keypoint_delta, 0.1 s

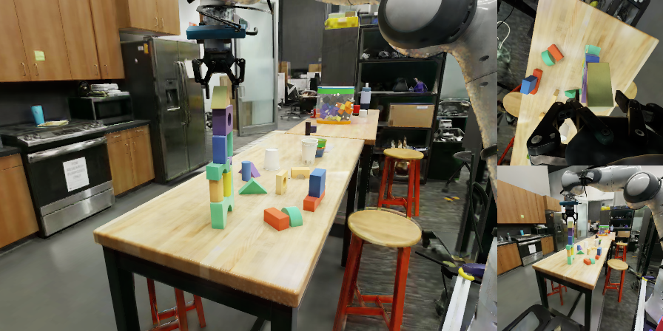R -77 65 832, 1 100 5, -100 1 7, 66. Camera 424, 0 30 95, 100 1 0

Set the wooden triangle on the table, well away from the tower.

R501502498503501502494499502
